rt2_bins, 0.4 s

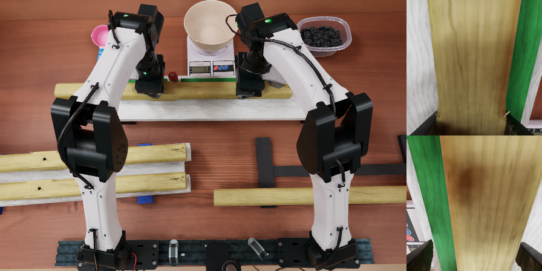R 441 -79 92, 4 16 -99, -100 1 -4, 67. L 437 165 93, -1 0 -100, 100 -2 -1, 43. Camera 62 22 783, 32 1 -95, -1 -100 -2

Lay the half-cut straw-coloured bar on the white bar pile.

0 129 129 129 128 129 128 65 129 128 129 128 126 128 184
